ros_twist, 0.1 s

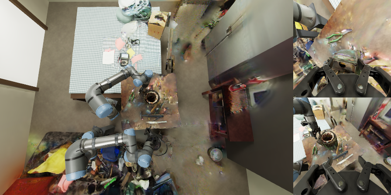R 595 156 423, 9 61 -78, 99 -14 0, 87. L 342 488 161, -10 -36 -93, 24 90 -37, 84. Camera 480 245 1391, -5 14 -99, 94 35 0

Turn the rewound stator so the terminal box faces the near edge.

right_twist: {linear: {x: 0.000, y: 0.000, z: 0.000}, angular: {x: 0.00, y: 0.00, z: 0.00}}
right_gripper: {position: 0.088}
left_twist: {linear: {x: -0.002, y: -0.008, z: 0.000}, angular: {x: 0.04, y: -0.01, z: 0.08}}
left_gripper: {position: 0.083}
